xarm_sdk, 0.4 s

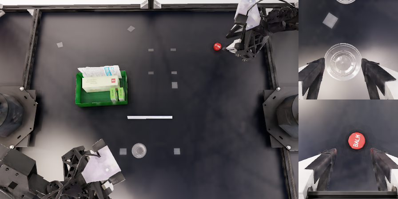R 246 -258 58, 19 49 -85, 95 -32 2, 43. L -156 119 90, 19 -29 -94, -85 -53 0, 45. Camera -131 -4 693, 27 1 -96, 0 -100 -1
right.set_servo_cartesian([246.4, -258.2, 58.1, 178.6, -31.8, 71.9])
right.set_gripper_position(609)
left.set_servo_cartesian([-155.7, 119.5, 90.4, -179.9, -20.2, -57.8])
left.set_gripper_position(630)

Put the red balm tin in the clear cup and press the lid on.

right.set_servo_cartesian([251.4, -258.8, 57.4, 180.7, -32.2, 70.2])
right.set_gripper_position(614)
left.set_servo_cartesian([-155.9, 119.4, 90.3, -180.0, -20.2, -57.8])
left.set_gripper_position(581)
